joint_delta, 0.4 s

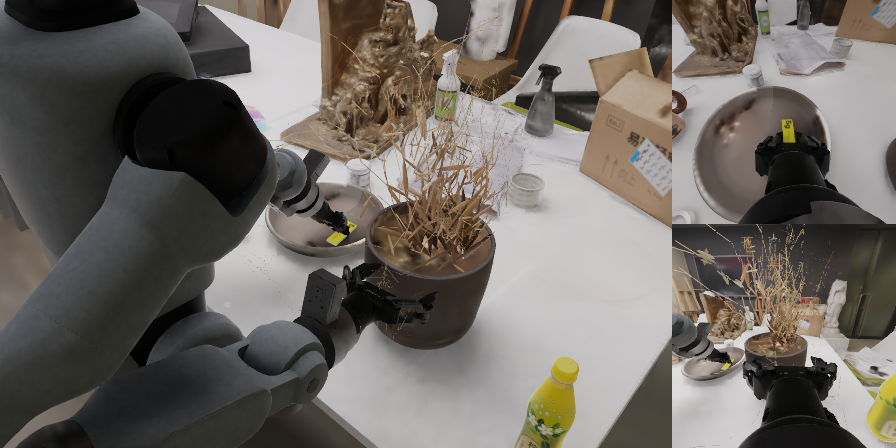R joints -131 75 36 135 10 6 -3, 311 -222 212, 96 14 -22, 15 -99 0, 102. L joints 44 -56 30 -102 -85 17 -70, 502 124 17, 62 8 -78, 12 -99 -1, 27. Camera -234 -636 806, 55 59 -59, 73 -68 0

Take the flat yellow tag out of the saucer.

L496502498493493504493488
